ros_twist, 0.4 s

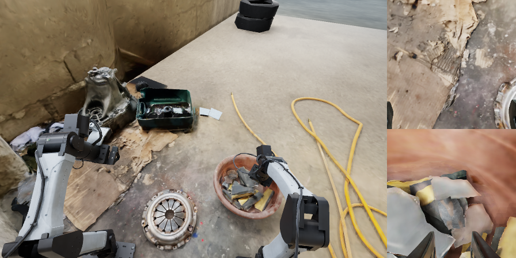R 353 -333 87, 23 -15 -96, -52 -85 1, 32. L 270 351 304, 45 -1 -89, -2 -100 -1, 98. Camera -83 -19 882, 68 4 -73, 10 -99 3

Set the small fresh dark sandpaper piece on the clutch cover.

right_twist: {linear: {x: -0.002, y: 0.001, z: -0.001}, angular: {x: 0.00, y: 0.00, z: 0.00}}
right_gripper: {position: 0.033}
left_twist: {linear: {x: 0.000, y: 0.000, z: 0.000}, angular: {x: 0.00, y: 0.00, z: 0.00}}
left_gripper: {position: 0.098}
